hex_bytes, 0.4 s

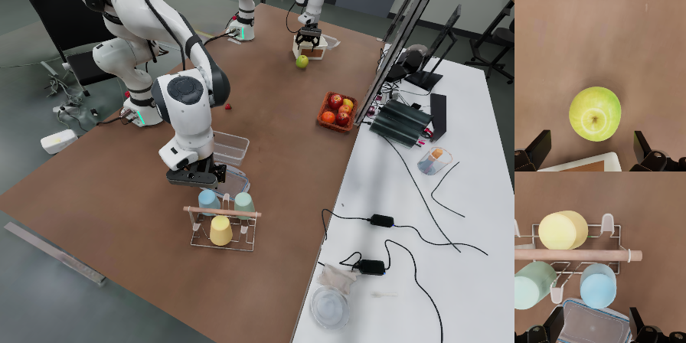R -118 632 401, 0 100 0, -100 0 5, 73. L 376 747 1556, 0 100 0, -99 0 15, 88. Camera 863, 6 81 59, 100 -8 0

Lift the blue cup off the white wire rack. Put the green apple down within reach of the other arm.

81E80E91C8367C281A2C67FB7F69018027FD889000
